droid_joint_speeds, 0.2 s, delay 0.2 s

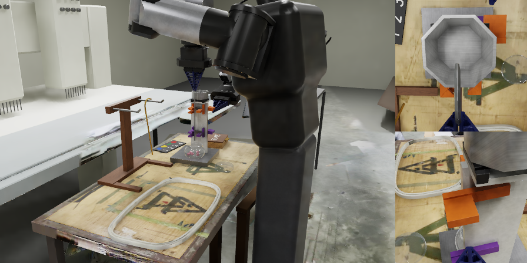R joints -42 -88 70 -102 8 -55 -35, 273 -153 174, 0 95 -31, 100 0 0, 0. L joints -108 39 -67 -103 101 86 76, 294 -49 275, 4 -17 -99, -98 -19 0, 4. Camera -344 993 497, 49 -82 -30, -86 -52 0

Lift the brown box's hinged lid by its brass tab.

[0.00, -0.01, 0.00, 0.00, 0.00, 0.00, 0.00, 1.00, 0.00, 0.00, 0.00, 0.00, 0.00, 0.00, 0.00, 1.00]
